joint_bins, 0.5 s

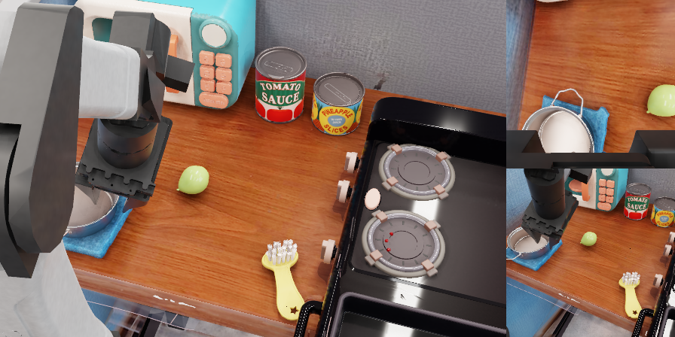R joints 12 86 43 -22 -14 9, 263 108 44, 34 33 -88, 17 -94 -29, 30. Camera -166 -204 659, 64 21 -74, 31 -95 0

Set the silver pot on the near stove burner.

129 132 127 134 128 129 104
